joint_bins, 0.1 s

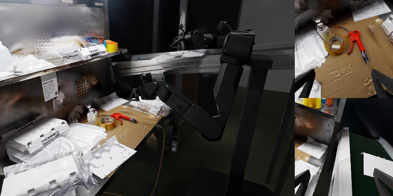R joints -75 53 77 -138 -24 -63 81, 427 -212 456, 94 2 -34, 12 -95 28, 99. L joints 8 -25 2 110 21 -17 -61, 458 280 211, 80 -14 -58, -33 -91 -23, 90. Camera -25 1170 626, 40 -84 -38, -90 -43 0

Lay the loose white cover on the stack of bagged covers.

128 128 128 128 128 128 128 253 133 119 124 120 135 117 126 217
